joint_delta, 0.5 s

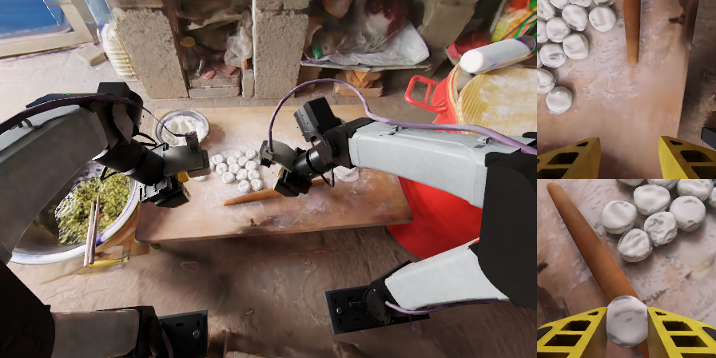R joints 20 91 51 -30 -21 -42, 288 -62 63, 18 45 -88, 91 -41 -3, 23. L joints -2 87 63 -62 24 79, 266 151 117, 5 -42 -91, -99 -13 1, 38. Camera 3 40 587, 49 -12 -86, -14 -99 6

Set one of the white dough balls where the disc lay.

R592350345598674849499 L500500500500500500501
